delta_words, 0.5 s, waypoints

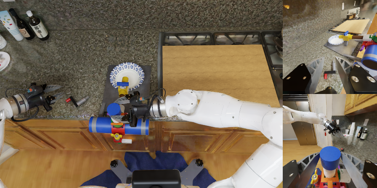R -160 785 367, -96 26 8, 8 1 100, 52. L -420 839 502, 62 49 61, 60 19 -77, 33. Camera 1031, -6 87 49, 100 7 0

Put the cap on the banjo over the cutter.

R left 2 up 1 near 3 tipaway 0 close 40 L right 0 tipaway 0 open 1
